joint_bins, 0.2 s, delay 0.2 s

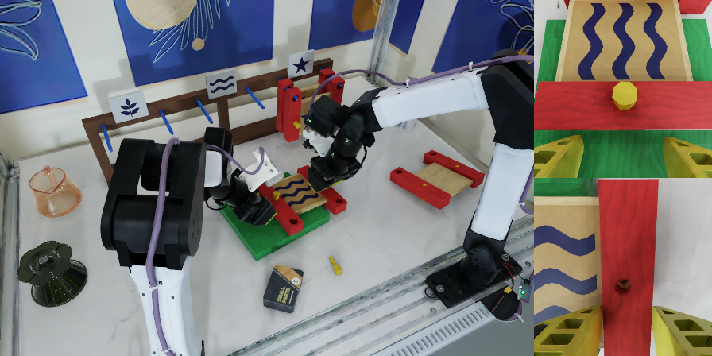R joints 31 100 65 -40 2 23, 314 -126 49, 22 11 -97, 15 -99 -8, 33. L joints -28 104 62 -21 32 48, 314 34 53, 7 -64 -76, -99 -12 1, 54. Camera -200 257 693, 65 -29 -70, -41 -91 0

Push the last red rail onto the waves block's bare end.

128 128 128 128 128 128 0 131 121 129 118 129 134 150
